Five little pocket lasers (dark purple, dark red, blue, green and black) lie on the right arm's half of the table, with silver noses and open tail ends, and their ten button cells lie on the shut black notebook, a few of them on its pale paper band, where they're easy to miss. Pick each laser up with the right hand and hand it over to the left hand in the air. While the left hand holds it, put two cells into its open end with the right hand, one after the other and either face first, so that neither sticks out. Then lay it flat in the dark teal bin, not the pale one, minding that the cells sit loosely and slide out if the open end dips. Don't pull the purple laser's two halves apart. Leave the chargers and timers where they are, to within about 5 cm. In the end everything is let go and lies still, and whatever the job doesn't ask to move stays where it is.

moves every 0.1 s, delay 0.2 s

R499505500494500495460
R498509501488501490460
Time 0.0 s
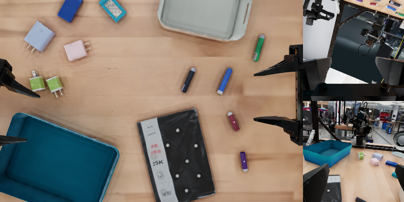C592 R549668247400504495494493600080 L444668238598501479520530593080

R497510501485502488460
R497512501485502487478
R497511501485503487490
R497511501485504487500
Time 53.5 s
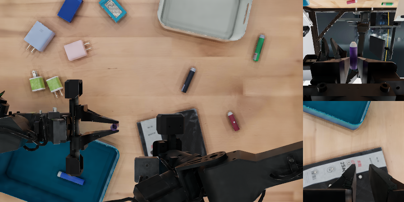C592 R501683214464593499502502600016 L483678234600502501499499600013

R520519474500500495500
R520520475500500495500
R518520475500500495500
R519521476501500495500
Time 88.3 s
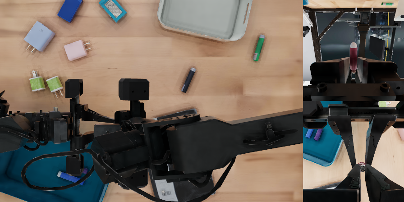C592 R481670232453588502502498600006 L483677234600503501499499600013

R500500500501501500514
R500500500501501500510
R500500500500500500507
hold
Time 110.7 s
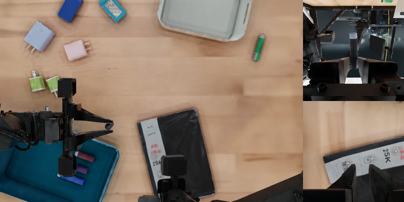C592 R505700193476597501501499600016 L480674234600502501499500600014

R503507493
R502506495
R502505497501500499500
R501505498
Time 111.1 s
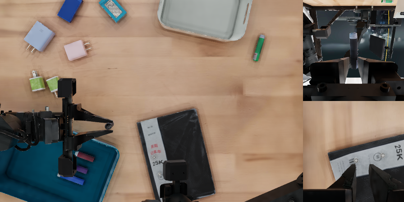C592 R507703190478597501501499600016 L480674234600502501499500600014

R500505499
R500505498
R501506498500500499500
R501504500
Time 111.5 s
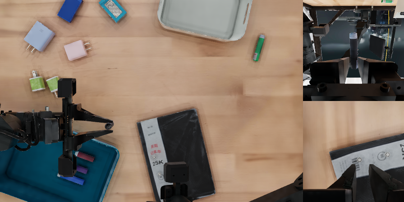C592 R507704189478598502501498600016 L480674234600502501499500600014

hold
hold
hold
hold
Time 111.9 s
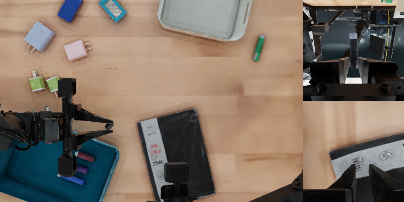C592 R507706189479598502502498600016 L480674234600502501499500600014

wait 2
R498506499
R496511499
R496515500
R498515499
R499510500
R500507500
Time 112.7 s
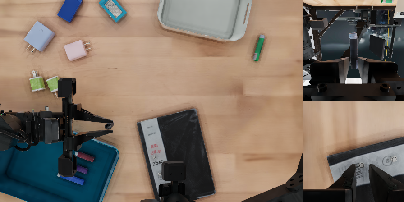C592 R506710189479598502502498600016 L480674234600502501499500600014

R500504500500500500484
R500501500500500500484
R501501500500500499494
R500501500500500500494
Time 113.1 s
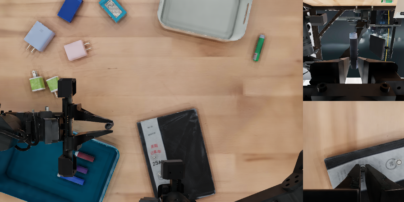C592 R506712189479598502502498600006 L480674234600502501499500600014

R500500500500500500494
R500493504
R498483507
R493471517499500502494
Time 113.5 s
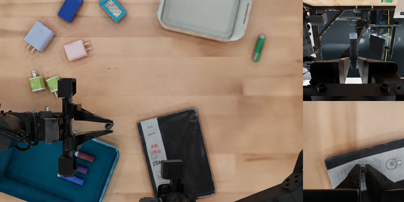C592 R506712189479598502502498600006 L480674234600502501499500600014

R489464527499500504494
R486462536499500506494
R485463539498499507494
R484465541499499508494
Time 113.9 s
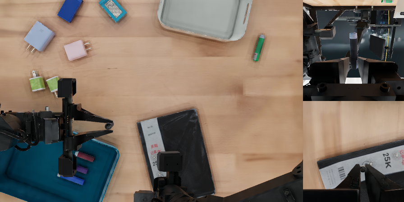C592 R502699198475597501502500600006 L480674234600502501499500600014

R484467542500500508494
R483467540500500508494
R483467540501500507494
R481465539501500508494
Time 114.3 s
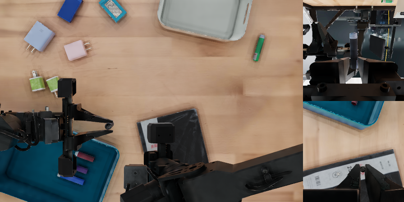C592 R495687213466594499502501600006 L480674234600502501499500600014

R481464537502500508494
R481468530502500507494
R482471523502500506494
R487481512
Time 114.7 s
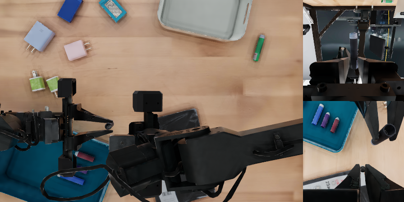C592 R487673228456590501502500600006 L480674234600502501499500600014

R491486506
R495493502
R498498500
hold
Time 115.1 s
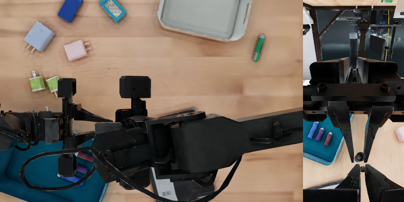C592 R482666233453588502502499600006 L480674234600502501499500600014

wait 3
R498500499
R495501498
R494500498
R496501499
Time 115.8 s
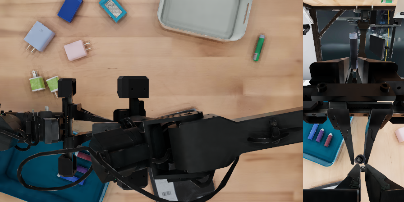C592 R481666232453588502502499600006 L480674234600502501499500600014

R496501499
R496502499
R496501500
R497501500
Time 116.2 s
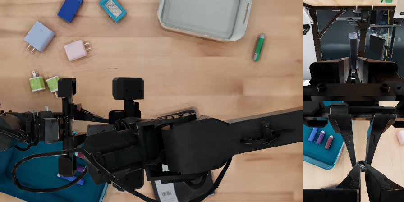C592 R479667232453588501502499600006 L480674234600502501499500600014

hold
hold
R500499500500500500514
R500499501499500500510
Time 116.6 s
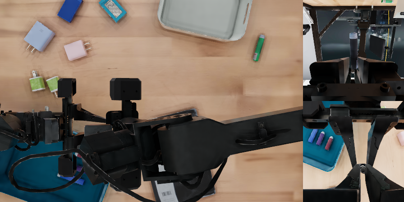C592 R478667232453588501502499600006 L480674234600502501499500600014

R500500500500500500507
hold
hold
hold
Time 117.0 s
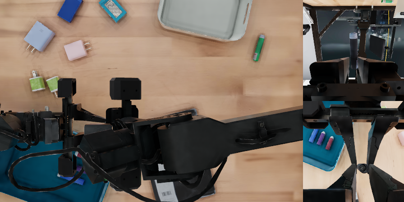C592 R478667232453588501501500600016 L480674234600502501499500600014

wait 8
R509502503500500500505
R518505506500499499505
R526509511504495498500 L494500498501501503490
R530510514508491497500 L488501497501503506490
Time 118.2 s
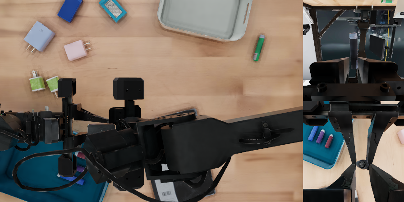C592 R480668232454589501501499600018 L480674234600502501499500600014

R525509512508491497500 L487501497501503506490
R525510513507491497500 L487502495501504508490
R529512515508490497500 L485503492501505512490
R527511514507490497500 L487503492501505512490
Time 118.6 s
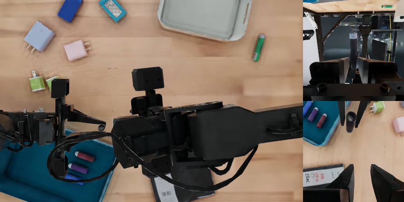C592 R492671238457590504489491599020 L476674233599511497503498600014

R526511514507490497500 L487503492502504512490
R528511516507489496500 L486503490502505513490
R526511515507490496500 L487503490501505511490
R526511515507490496500 L487504491502505512490
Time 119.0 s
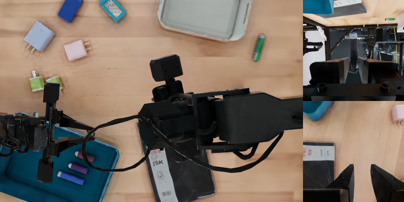C592 R504676244460592507474482595020 L470676229595530491510497599014

R529512516507489496500 L486504490502505513490
R527511516506490497500 L487504491502505512490
R526511515505489497500 L488505491501504512490
R528512515506489496500 L487505490502504513490
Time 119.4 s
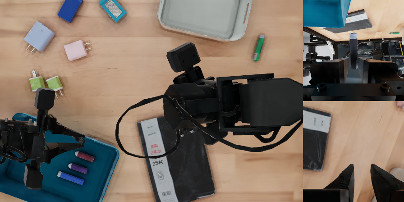C592 R514680250464593509460476589020 L465678226589544487516497599014

R527513515505489496500 L487506490502504512490
R528513515505489496500 L488505490502504512490
R529513516505489496500 L487506490503504513490
R527513515505489496500 L488506491503503512490
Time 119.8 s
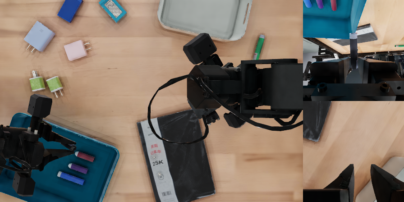C592 R525684256467594510446473580020 L460680222579559483522498598014

R527514515505489496500 L488507490503503512490
R529514516504488496500 L488506489502503513490
R528514515504488495500 L487507490502503513490
R527514516504488496500 L487508491503503513490
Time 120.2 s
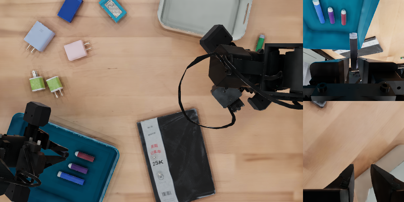C592 R536689262470595511433471569020 L455683219567572483526499596014

R528515516504488496500 L488509490504503513490
R528514516503489496500 L488508490504503512490
R527515515503488496500 L488509491504502512490
R528516515503487497500 L488509491504501513490
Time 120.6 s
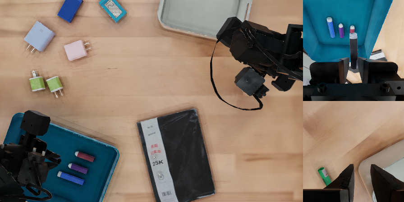C592 R548695269474596510421473555020 L450686215552584484530500595014

R528517515503488497500 L489509491503502513490
R525516514502489497500 L489511490504502514490
R521516512502490497500 L489512491505502514490
R517514510502492498500 L489511492505502512490
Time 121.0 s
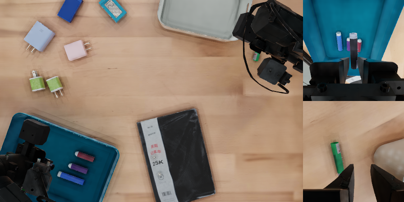C592 R559701275476597509412475540020 L445689211536593487532501595014

R510510506501494498500 L491511494504501511490
R505506503500497499500 L492511494504501510490
R503506501500497500500 L494510495504501509490
R503505501 L496508496503500507490
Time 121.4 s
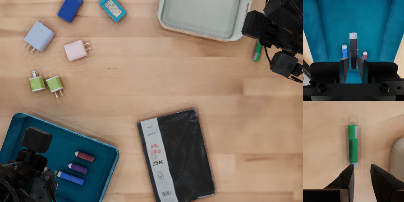C592 R565705278478597508407477530020 L442694209519598493534500594014

R502503501 L497505497502500505490
R501502500 L499504498501500504490
L499504499502500504490
L499505500502500504490
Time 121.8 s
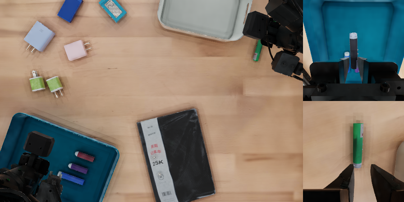C592 R566707279478597507407477528020 L440697207509600497535499594014

L499505499502500503490
L498505499502500504490
L499504499501500503490
L500502499
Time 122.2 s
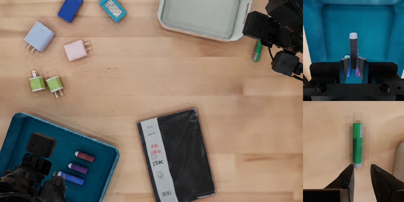C592 R566707279478597507407477528020 L439699207504600500535498594014

hold
hold
hold
hold
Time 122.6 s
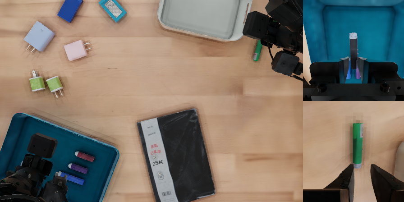C592 R566707279478597507407477528020 L439699207503600500534499594014

R499509499 L499507500
R498517499 L500513499
R498519499 L499521500
R498517500 L500526500
R499509500500501499479 L500527501
R500503500500501499479 L500525500
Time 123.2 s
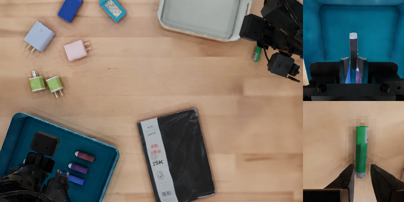C592 R565713278478597507407477528020 L439706207503600500534499594014

R500500500500500500489 L500500500
R500500500500500500489 L500500500
R500500499500500500489
L500505500
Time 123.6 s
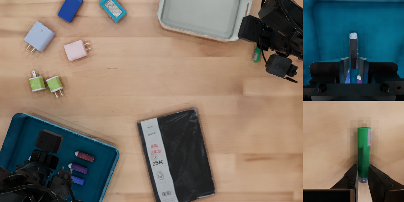C592 R565714278478597507407477528011 L439711207502600500534499594014

hold
hold
hold
hold
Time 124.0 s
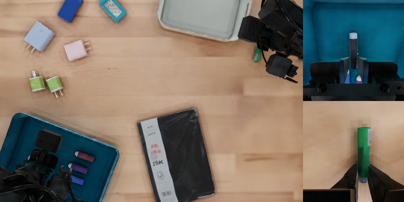C592 R565714278478597507407477528011 L439712207503600500534499594014

R499490499 L500503499
R497480498 L500507500
R489473494 L500507500
R482472490 L500505500
R478471490 L499504500
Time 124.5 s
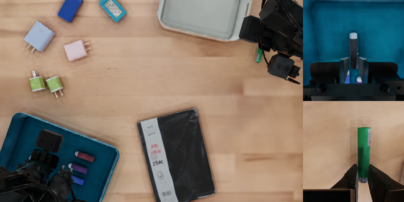C592 R564709276480598506406479528011 L439714207503600500534499594014

R476474488502504505490 L499502500500500500514
R473478486503509510490 L499501500500500501510
R480486490502508509490 L500500500500500500508
R478487490502508510490 L501491500
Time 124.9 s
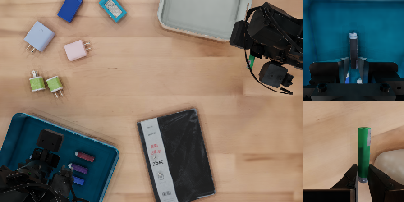C592 R556700272476597509408475531011 L439715207503600500534499594019

R473485487503510513490 L500481501
R480488489501508511490 L501484500
R484492493500506509490 L502480503
R481492491500506510490 L505471505
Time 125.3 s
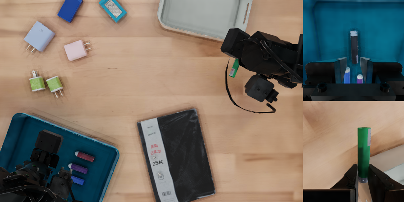C592 R546695267462591518420458543011 L439710207502600500534499594023

R478490489500507511490 L506465506
R475490488499509514490 L507470508498500494500
R471489485497509516490 L509472509495500488500
R469489484495510518490 L509477510493499484500
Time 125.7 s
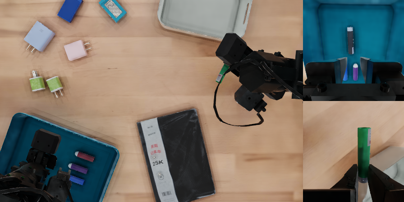C592 R540692263453586520428450548011 L441700209504600499534499594023

R469489484494509518490 L509481509493499483500
R470490484493508518490 L509483509493499482500
R471490484493508518490 L511483510493498481500
R471491486492507518490 L512484511494498481500
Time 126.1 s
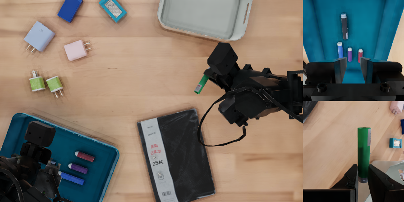C592 R526689255435573522451438561011 L445690212528595489534501594023

R471491485491506517490 L512485511495498482500
R472493486489505517490 L512486512495497482500
R472493485488505517490 L512486513495497481500
R473494487488504516490 L513488513495496481500
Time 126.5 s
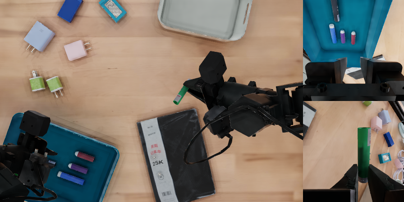C592 R517687250423561521469436571011 L449685216549585484531500595023

R473493486488503516490 L514488513495496481500
R474494486487502515490 L514489514496495482500
R474494486486502515490 L514490513496495482500
R474494487485501515490 L515490514497495481500
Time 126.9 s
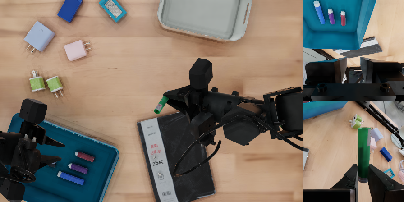C592 R505684244412544516488446583011 L456680222573566482525498597023

R475494486485501515490 L514491513496495481500
R475494487485500514490 L515493514497494482500
R475495487485499514490 L516493514496493482500
R475495488484499513490 L516493513497493482500
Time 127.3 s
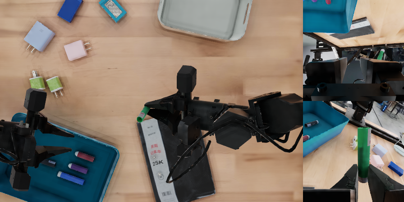C592 R495683239405529511499463593011 L462677227589544485518497598023

R477494489485498512490 L515494511497494483500
R486497494490499508490 L510497508498496489500
R488496494492498507490 L509498506499496492500
R487497494492498506490 L509498505499496491500
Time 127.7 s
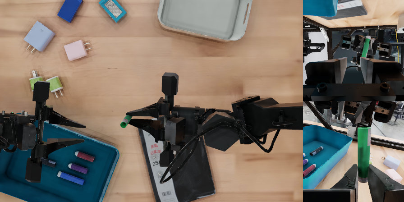C592 R488682235402517505502481598011 L467675231597524491510498599023

R487496495492499506490 L508498505499496491500
R490498496493499505490 L506499504498497493500
R494498498496499504490 L505499503499498496500
R495498498496499503490 L504500502500498496500
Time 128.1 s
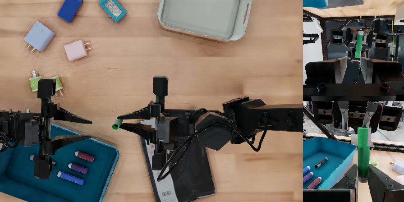C592 R483682233401511503502491600011 L470674233599513496505498600023

R495498498496499502490 L504501502499498496500
R494498498497499502490 L504500501499498496500
R494498498497499503490 L505500501499498496500
R494498499496500503490 L505500501500498496500
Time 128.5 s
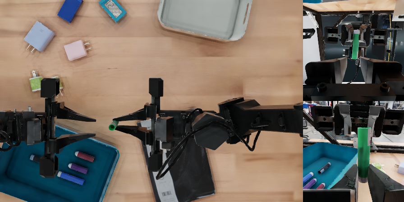C592 R481682232400507501501497600011 L472674233600507498502499600023

R495498499496500503490 L503499501500498496500
R497498499 L502499500
R499498500
hold
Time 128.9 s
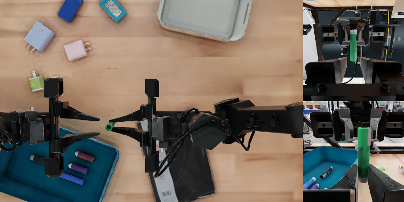C592 R480682232400504500500502600011 L474674234600502501499499600023

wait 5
L507501500
L515502500
L517501500
L514500499
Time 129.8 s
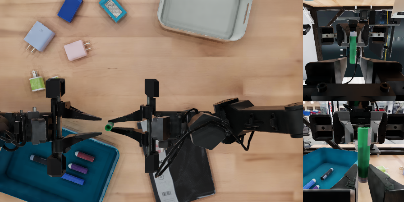C592 R479682232400504500500502600011 L476674234600502501499499600023

L508501500499500501476
L503499499499501500476
L500499500500500500486
L500500500500500500486
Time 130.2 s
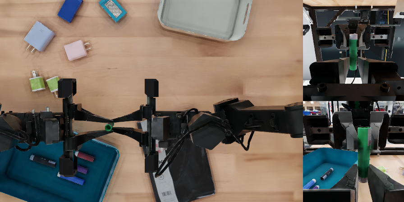C592 R479682232400504500500502600011 L480675234600502501499499600014

L500500500500500500486
R500500499500500500514
R500500500500500500513
R500500500500500500510
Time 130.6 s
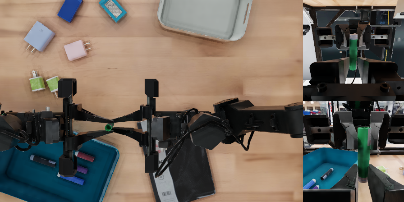C592 R479682232400504500500502600012 L480675234600502501499499600014

hold
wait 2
R508502496500500500493
R517505491500500499493
R519507487499497492495
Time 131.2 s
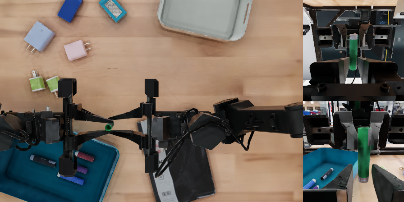C592 R480682232400504500500502600021 L480675234600502501499499600014

R517508485498495485500
R514509484497495481500
R514512484497496480500
R513510484498496481500
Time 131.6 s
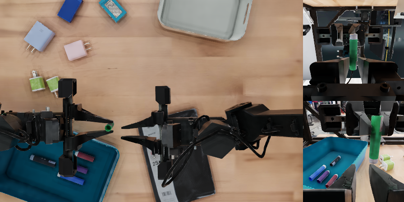C592 R487684227402517497497503600016 L480675234600503500500499600014

R513509484498497481500
R512510482498497480500
R512511481499497480500
R512512482499498480500
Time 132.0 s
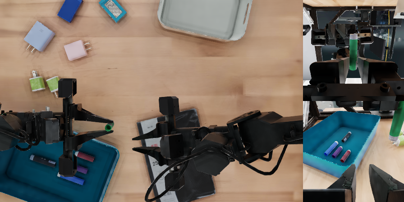C592 R492688221410543491494507600016 L480675234600503500500499600014

R512511482499499480500
R512511481500499480500
R511512482501499480500
R511512482501500480500
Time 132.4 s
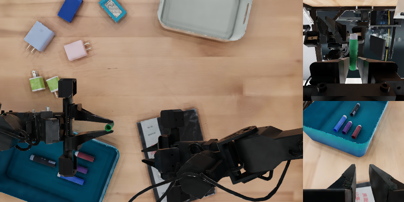C592 R496692214426566490494509599016 L480675234600503500500499600014

R512512482501500480500
R511514483502501480500
R510513483503501482500
R507510490503501488500
